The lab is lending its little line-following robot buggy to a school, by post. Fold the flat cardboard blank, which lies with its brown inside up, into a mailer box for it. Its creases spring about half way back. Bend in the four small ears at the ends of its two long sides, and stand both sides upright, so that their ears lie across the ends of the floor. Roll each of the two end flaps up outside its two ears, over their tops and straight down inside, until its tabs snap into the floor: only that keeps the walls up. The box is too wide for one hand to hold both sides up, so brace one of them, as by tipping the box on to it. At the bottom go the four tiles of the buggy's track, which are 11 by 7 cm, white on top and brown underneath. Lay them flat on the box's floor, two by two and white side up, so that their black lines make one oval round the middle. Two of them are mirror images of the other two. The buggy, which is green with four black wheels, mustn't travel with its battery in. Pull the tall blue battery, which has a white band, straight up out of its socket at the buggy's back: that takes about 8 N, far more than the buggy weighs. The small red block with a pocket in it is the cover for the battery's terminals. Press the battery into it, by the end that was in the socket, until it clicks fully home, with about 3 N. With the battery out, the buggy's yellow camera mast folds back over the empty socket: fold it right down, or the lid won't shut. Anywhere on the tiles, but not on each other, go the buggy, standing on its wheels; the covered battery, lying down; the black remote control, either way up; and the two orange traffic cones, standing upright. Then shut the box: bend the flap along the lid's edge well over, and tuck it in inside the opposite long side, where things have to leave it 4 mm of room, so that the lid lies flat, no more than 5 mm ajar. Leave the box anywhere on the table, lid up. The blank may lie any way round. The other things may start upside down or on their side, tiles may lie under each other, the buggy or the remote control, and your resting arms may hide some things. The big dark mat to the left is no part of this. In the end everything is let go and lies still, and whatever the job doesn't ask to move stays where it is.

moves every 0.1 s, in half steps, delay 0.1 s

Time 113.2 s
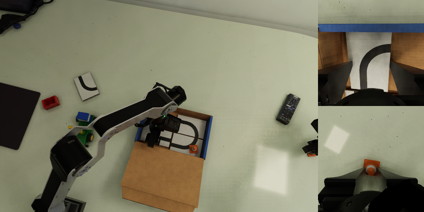C570 R640688276506598484403501475019 L498688295497599487527513595061

L502492491
R488472501 L502462501
R477444500 L504432509
R452446504 L503426518503490497500
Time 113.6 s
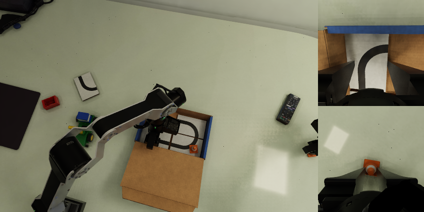C570 R639686275505598483403501475019 L497686293495599485527516595057

R432464509 L498434525505482495500
R417482507 L488446524503478497500
R444494500 L490462517504484499500
R447494501 L487468516504482499504
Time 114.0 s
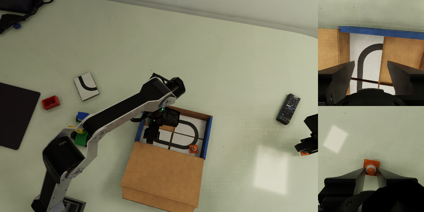C570 R627680276506598483403501475019 L496677297497599486518515597057

R437492504 L480472518504478499500
R421488506 L472470522504474499500
R443492504 L482474517504482499500
R447492503 L479478516502482500500
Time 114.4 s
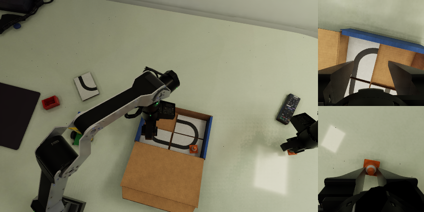C570 R615679277505598483403501475019 L493673300499599487505513599060

R437492504 L475480517502476500500
R419490506 L469478523504472501500
R445492504 L477480516502482501500
R449492503 L479482516502482500506
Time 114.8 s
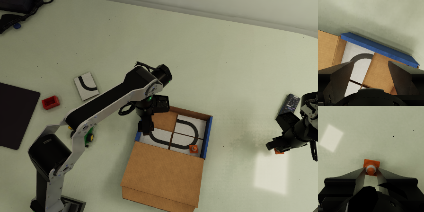C570 R604678277505598483403501475019 L488672303500599487491513599060

R439492503 L474484519502478500506
R419490506 L467484525504474499500
R445492504 L477486516504482501500
R449492503 L479486516504482501500
